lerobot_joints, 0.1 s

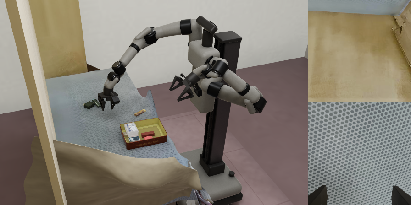R joints -74 22 -81 -66 10 18 -52, 557 -80 110, 16 13 -98, 96 21 19, 53. L joints 52 71 126 -141 5 -66 -67, 279 261 358, 79 0 -62, -3 100 -4, 89. Camera 829 1504 1233, -28 -78 -56, -94 33 0
{"right_j1.pos": -74.4, "right_j2.pos": 22.4, "right_j3.pos": -81.3, "right_j4.pos": -66.3, "right_j5.pos": 10.4, "right_j6.pos": 18.2, "right_j7.pos": -52.2, "right_grip.pos": 59, "left_j1.pos": 52.3, "left_j2.pos": 70.7, "left_j3.pos": 126.3, "left_j4.pos": -141.1, "left_j5.pos": 5.1, "left_j6.pos": -66.5, "left_j7.pos": -67.3, "left_grip.pos": 99}

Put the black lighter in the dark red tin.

{"right_j1.pos": -73.3, "right_j2.pos": 24.5, "right_j3.pos": -81.2, "right_j4.pos": -60.0, "right_j5.pos": -1.1, "right_j6.pos": 9.9, "right_j7.pos": -57.5, "right_grip.pos": 59, "left_j1.pos": 52.3, "left_j2.pos": 70.7, "left_j3.pos": 126.3, "left_j4.pos": -141.1, "left_j5.pos": 5.1, "left_j6.pos": -66.5, "left_j7.pos": -67.3, "left_grip.pos": 99}
